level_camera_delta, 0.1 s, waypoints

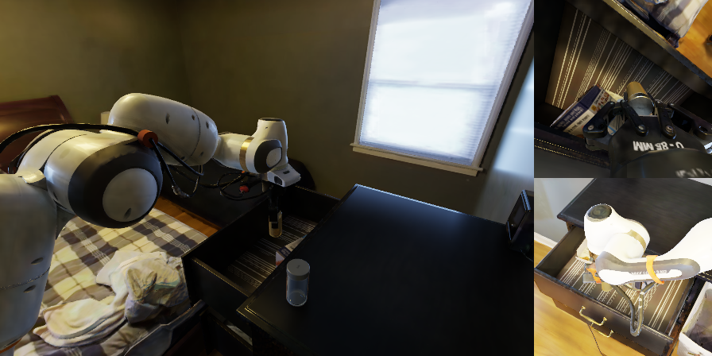R 22 517 722, 3 100 0, 13 0 99, 44. Camera 464, -1 44 90, 100 1 0

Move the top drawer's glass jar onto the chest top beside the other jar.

R506437455500499503459
